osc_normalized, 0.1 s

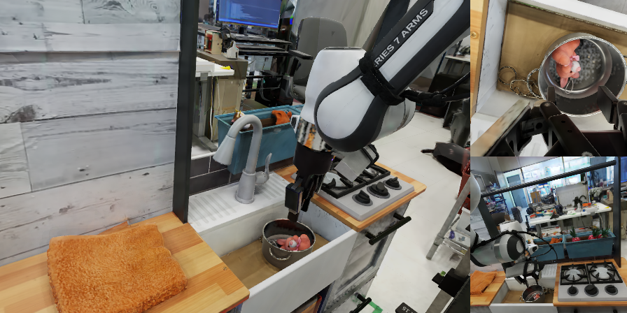R 640 -81 134, 1 -2 -100, -29 96 -2, 49. Camera 314 394 519, 69 -57 -44, -58 -80 13

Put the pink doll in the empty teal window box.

[-0.005, 0.004, -0.018, 0.001, 0.005, -0.003, -0.10]
